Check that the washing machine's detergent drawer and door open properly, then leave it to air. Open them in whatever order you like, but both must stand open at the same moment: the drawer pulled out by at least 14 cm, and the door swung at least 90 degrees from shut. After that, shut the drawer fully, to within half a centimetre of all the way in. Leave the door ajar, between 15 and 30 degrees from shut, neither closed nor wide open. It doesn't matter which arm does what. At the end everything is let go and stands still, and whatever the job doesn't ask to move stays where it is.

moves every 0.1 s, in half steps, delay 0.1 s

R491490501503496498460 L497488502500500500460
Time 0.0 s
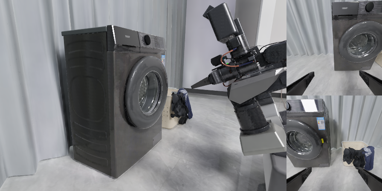C512 R636528562424545546553502585090 L551527419425545548553499585090

R482482502507490496460 L492474505501500502460
R459462507512480490460 L478446514502500503460
R439448508518470487460 L470426519502500503460
R412440518524462485460 L456402528502502503460
R394444524527458483469 L448388533503502505471
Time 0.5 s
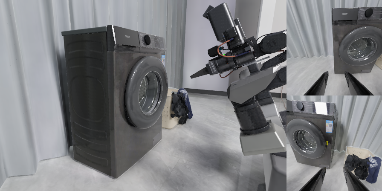C512 R625516563417543537533484593014 L545514422424543549554499584012

R382460530527454483487 L439384538503504505489
R376474533526454486500 L434388542503502505500
R377496552529464486500 L432394550502504503500
R370508544529458489500 L427400549502502503500
R370530544528456492500 L420404553502500503500
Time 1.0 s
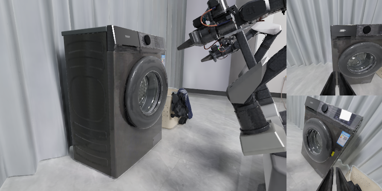C512 R595506570410542513491453588000 L530487432423538551555500583000

R371544546529456494500 L421408562505504504500
R379568548528458496500 L412414560501500506500
R382580546529458501500 L410420564500502504500
R393602544529460501500 L413428576504504502500
R401614541528462504500 L407434577505502504500
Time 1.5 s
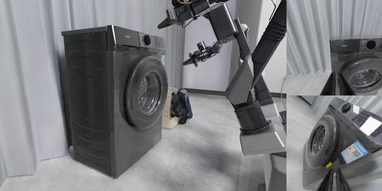C512 R565516579408538488463427558000 L510466447422533554557500582000

R416628536528464506500 L409446585505506504500
R428638531526464507500 L405454586503504505500
R446650522524466508500 L405466590503502505500
R457652518524468511500 L409474592503502505500
R473644510520472509500 L421488588504502502500
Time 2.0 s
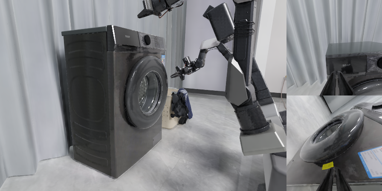C512 R548543584411532467460411520000 L489454467423528557560500580000

R485630507515476509500 L430494580504502502500
R495604503513482509500 L445500563
R499586503509488506500 L456504551502500503500
R503562501505492504500 L472504534
R503542501504496502500 L482502523
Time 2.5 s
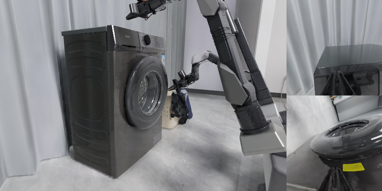C512 R545564584415529456467406504000 L477455481423526559561500579000

R504524502 L490496511
R502510503 L496496505
R502504503
R502504503
R502504503
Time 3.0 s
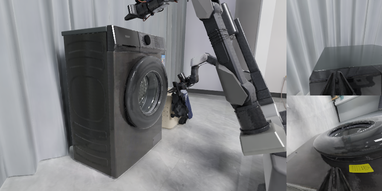C512 R545566584415529456467406502000 L476454482423525559561500580000

R502504503
R502504503
R502504503
R502504503
R501504502
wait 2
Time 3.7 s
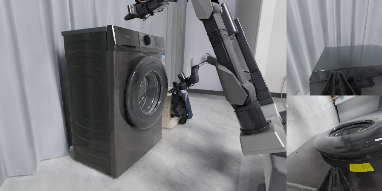C512 R546567584415529456467406503000 L476454483423525559560500580000

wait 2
R488504496500498500500 L493504504
R477508493500496500500 L486506509
R461514487498494501500 L474512519
R449520480497492502500 L464516525
R453522463498492501500 L463528523
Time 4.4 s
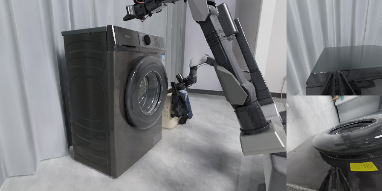C512 R539568584416527454469405501000 L473455486423524559561500579000

R462522455499494498500 L465536520
R478516450499494498500 L479536511499502498500
R491510451499494498500 L489536505
R517508459499492494500 L493538497498500497500
R537504465499490491500 L500548496496498493500
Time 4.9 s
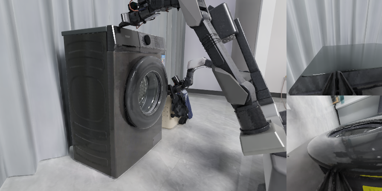C512 R535572575418529450467406500000 L468461489424523560562500579000

R552498458498488489500 L500562496492498491500
R555494456500486488500 L498586497489500486500
R565494442499484487500 L500600496484500482500
R572492431500482486500 L501614494482500478500
R581494411502482485500 L510612489481498477500
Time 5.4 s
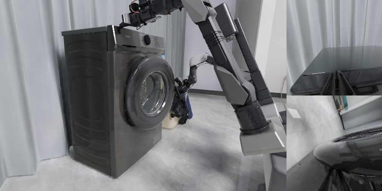C512 R550573564428537442458409494000 L469461488423517562562499578000

R584496400502484485500 L518612487478498476500
R582498390505484485500 L523610483477498474500
R579500384508484486500 L523608483477498474500
R570498378507488489500 L523608481477498474500
R563500375509490492500 L524608482475498475500
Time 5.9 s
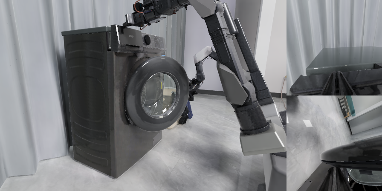C512 R568575539440550438448416483000 L475461485423516562563498578000

R556502371509490492500 L526606481475496475500
R552504365509490492500 L528606480475496475500
R543506362508490497500 L531604478475498475500
R538514358505488497500 L534602476476498477500
R531520358505488497500 L535602473476498477500
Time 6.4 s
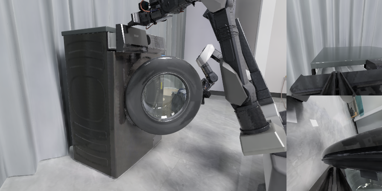C512 R577576509443557441447420473000 L482461481423516562562497578000

R522522359506488499500 L536600475476498477500
R512524358504486502500 L536600475475498475500
R501524358503486505500 L535598473475498478500
R489526363503486508500 L535598473475498478500
R484528366501484509500 L535596473475496478500
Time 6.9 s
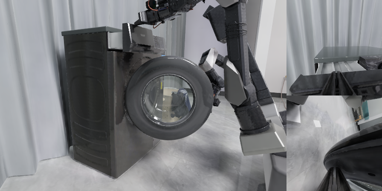C512 R577581478446559439452420465000 L490461475424517563563496578000

R478524375501488509500 L536594475475496478500
R476522383500490507500 L539594476475498478500
R478512393498492508500 L541592474475498478500
R479506402497496507500 L541592474474498481500
R479504414496498505500 L539590476474498481500
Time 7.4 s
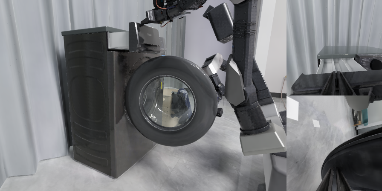C512 R569585451446554436460416463000 L498461470423517562562495578000

R479502421496498505500 L537590477474498481500
R479502433497498507500 L530590481472500482500
R481502439 L525590487472500482500
R480504446498498504500 L514590491472498482500
R481502451 L508590495472498482500
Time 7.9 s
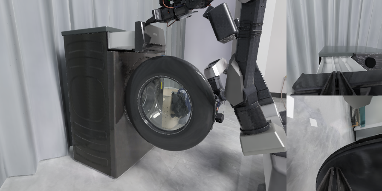C512 R563584436444550434465413465000 L503461467424517562562494578000

R487502464499500503500 L508590497470498483500
R492502472 L505590497470498483500
R499504484 L505590497470500483500
R503504493 L505590497472500482500
R503502498 L505590497472498482500
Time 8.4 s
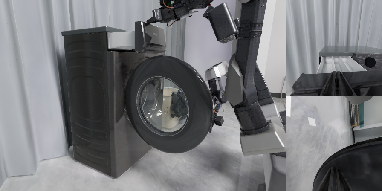C512 R560585430443548434466413465000 L503461467424518562562494578000

L505590497470498483500
L505590497470498483500
L505590497470498483500
L505590497470498483500
L505590497472498482500
L505590497472498482500
L505590497470500483500
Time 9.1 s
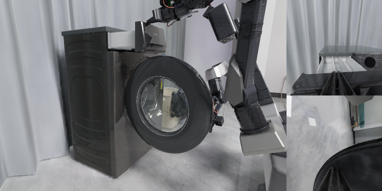C512 R561585430443549434466413465000 L503461467424518562562494578000

L505590497470500483500
L505590497472498482500
L505590497472498482500
L505590497470498483500
R506498513500500500540 L495590503470498483500
R510496524502502499540 L485592510470498483500
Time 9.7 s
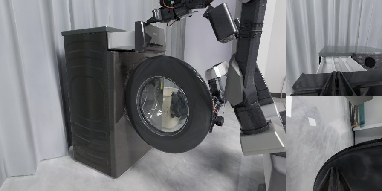C512 R561585430443549434466413465010 L503461467424518562562494578000

R523492556504504495540 L466592521472498482500
R532486584505508492540 L454594529473498484500
R540478609506510491540 L448596533473498484500
R543476629508512490533 L446596534474498481500
R543474636508512490517 L444598535476498480500
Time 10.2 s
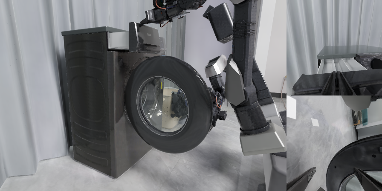C512 R572583449444556439458417463084 L494461473423518562562497578000

R540474635508514490506 L446600534476498480500
R526470639505520490500 L446600534477498479500
R517470643504524491500 L446602534477500479500
R504466646503528493500 L444602535477500479500
R502468645503530493500 L444604535477500479500
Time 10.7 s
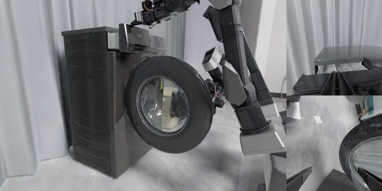C512 R579578483441564452444424467089 L482461480423518561562499579000

R501466644500530493500 L447606536479500478500
R501466644500530493500 L449606532479500478500
R502466645501532494500 L457608529478500476500
R504466646500532496500 L462608526478500476500
R512466643501536497500 L466608524480500475500
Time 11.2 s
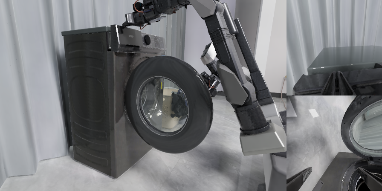C512 R580572516435569467433428482089 L472461486422518561562499579000

R516464646502538499500 L469608522481500477500
R522462640500538500500 L474608519481500477500
R523462642500540500500 L477608517478500476500
R523466627500536500500 L484594512482500478500
R520468615500532500500 L488580510484500482500
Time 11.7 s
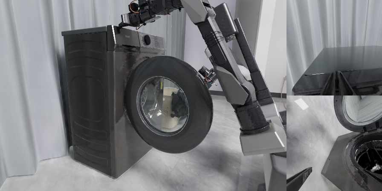C512 R585565549430570487429430504089 L467461489422518560561499579000

R517474591501526502500 L489540509487500487500
R512476575502522503500 L489500509493500493500
R508484550501514502500 L503472493495502496500
R505488535501510502500 L517444475
R501492516 L546450438496504493500
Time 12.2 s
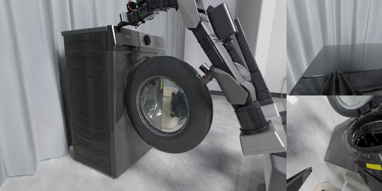C512 R588561564429571498430430516089 L468460488425527560562500578000

R500496507 L562464411495504492500
L572508389486506485500
L571534384484510482500
L564562384478510481500
L556576387476508480500
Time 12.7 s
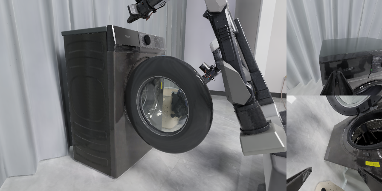C512 R589561565429571499430430516089 L484463466436542564571499571000

L556586389475508478500
L554586390476508480500
L557590403478506481500
L563592416479506482500
L566592432480508484500
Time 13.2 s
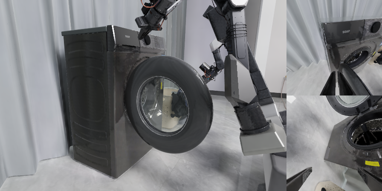C512 R588561565429570499430430516089 L498486444454565560579500561000

L564590441482506486500
L565582457484506486500
L567578467487506487500
L563558503493504493500
L558540532
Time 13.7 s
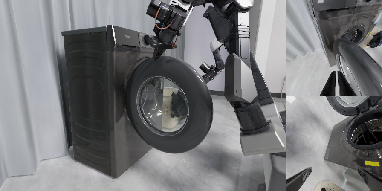C512 R588561565429570499430430516089 L513507434465578552582498558000

L556516552502508503500
L554506551502510503500
L551502555504510502500
L555496565507514503500
L567494583510520501500
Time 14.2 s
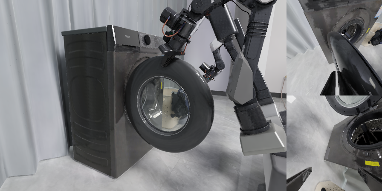C512 R588561565429570499430430516089 L524510445463578551583502556000

L567496588507520500500
L563494600509522499500
L561494608511524498500
L552500614508522497500
L541500611506516499500
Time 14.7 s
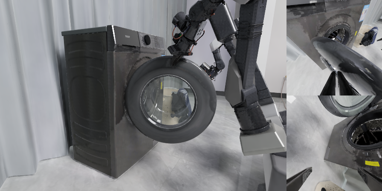C512 R588561565429570499430430516089 L536509466469575558589502546000

L526500609504506500500
L520500610506500499500
L508502611504496500500
L502502608504494500500
L492502597504494500500
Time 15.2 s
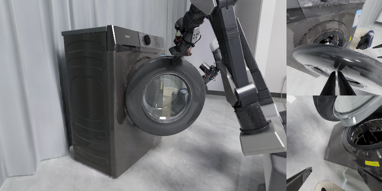C512 R588561565429570499430430516089 L538509490467573559588501547000

L489502587504494500500
L484500572503494501500
L483500563503494501500
L481500552503494501500
L481502545
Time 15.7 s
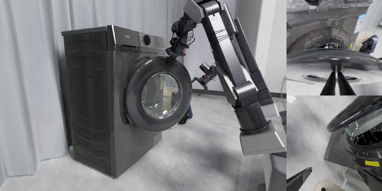C512 R588561565429570499430430516089 L535509508464571560586500551000

L484502534500496500500
L486504523
L490502511
L492502503
L494500499
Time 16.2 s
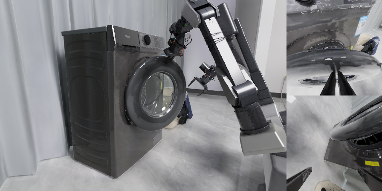C512 R588561565429570499430430516089 L533509513463571560586500552000

L496502498
L496502498
L496502498
L494500499
L494500499
L494500499
L496502498
L496502498
L496502498
L494500499
L494500499
L494500499
L496502498
L496502498
L496500498
L494500499
L494500499
L494500499
L496500498
L496502498
L496502498
L494500499
L499496487502496499540
L501494476502494499540
L510486444501490502540
L514470420503486501540
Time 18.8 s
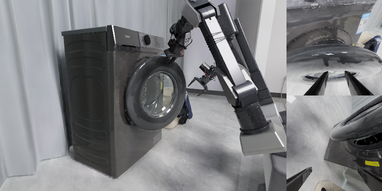C512 R588561565429570499430430516089 L534510508460572557583502556043

L521464409504488500540
L521464409504488500532
L519472422502490499516
L516478436502494499505
L511484458
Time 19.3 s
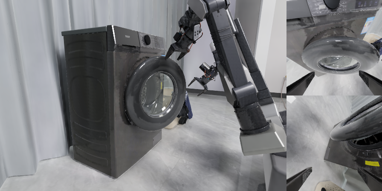C512 R588561565429570499430430516089 L538503489455571554577501564089

L508490471502498499500
L501494487
L500498493
hold
hold
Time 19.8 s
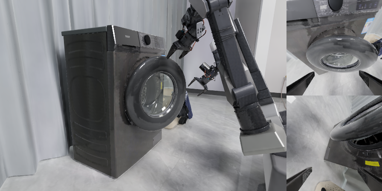C512 R588561565429570499430430516089 L539502485455571554577501564089

hold
hold
hold
hold
hold
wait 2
